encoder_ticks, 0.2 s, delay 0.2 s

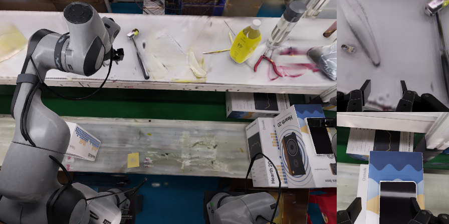R joints 20 -50 -46 -126 -29 106 -20, 350 -602 451, 34 -2 -94, 6 -100 5, 78. L joints -27 -10 18 -99 10 104 -24, 566 263 515, 27 8 -96, 22 -98 -1, 51. Camera 73 2 1204, 37 1 -93, 3 -100 0
2274,1474,1530,611,1715,3249,1816,78,1737,1932,2254,921,2165,3230,1778,51

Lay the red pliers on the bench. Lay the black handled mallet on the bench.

2395,1654,1563,765,1806,3212,1908,59,1716,2126,2219,1130,2145,3205,1637,50
